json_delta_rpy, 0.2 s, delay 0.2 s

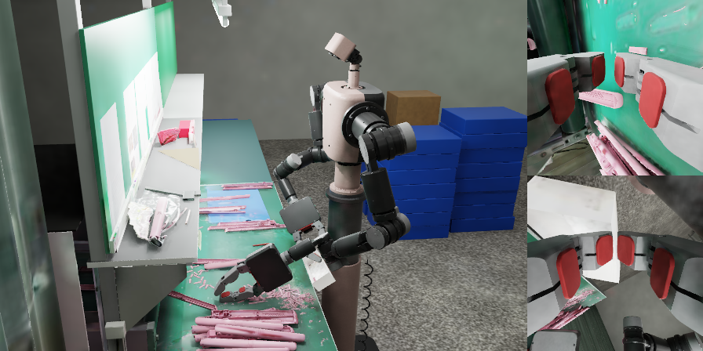R 108 88 15, -33 69 -65, -87 4 48, 9. L 526 302 21, 87 -3 -50, -50 10 -86, 22. Camera 533 1834 1027, -10 -93 -34, -99 11 0

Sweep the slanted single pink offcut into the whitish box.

{"right": {"grip": 0.08}, "left": {"position": {"x": 0.3, "y": -2.9, "z": -0.4}, "rotation": {"roll": -0.2, "pitch": 0.5, "yaw": -2.6}}}
